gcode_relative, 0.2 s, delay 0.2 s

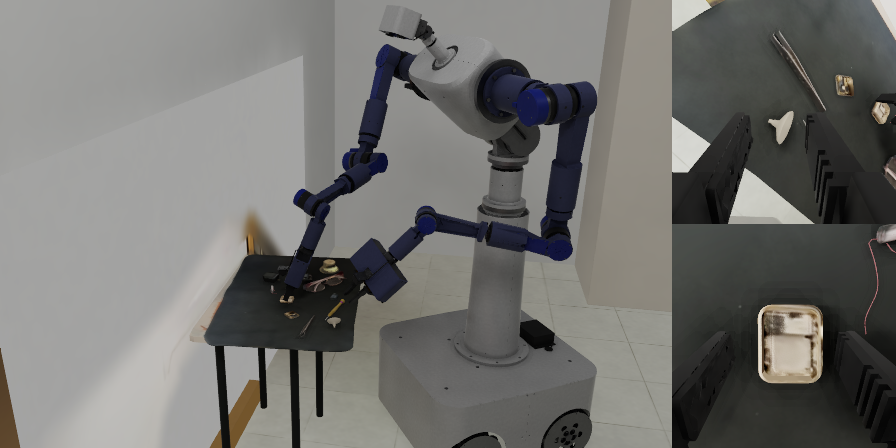R 531 -43 29, 33 -17 -93, -45 -89 0, 46. L 426 196 113, 63 -27 -73, 21 -84 49, 23. Camera 1007 1675 898, -32 -88 -34, -94 34 0

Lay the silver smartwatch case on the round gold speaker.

T1 G91 G1 X-1.1 Y-0.3 Z-4.2 A0.0 B0.0 C0.0 S44.7
T2 G91 G1 X0.0 Y0.0 Z0.0 A0.0 B0.0 C0.0 S24.4
